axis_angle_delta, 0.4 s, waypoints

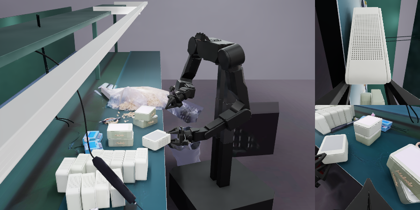R 295 -41 142, 86 29 -42, 32 -95 -1, 0. L 367 160 38, 98 -20 -1, 1 -2 100, 51. Camera 984 1690 840, -32 -88 -34, -94 34 0

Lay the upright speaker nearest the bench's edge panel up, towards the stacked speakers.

right rotation: -0.04 1.00 0.03 0.1
left position: -0.2 -0.7 -1.4; rotation: -0.53 0.37 -0.76 1.0; gripper: 1.0
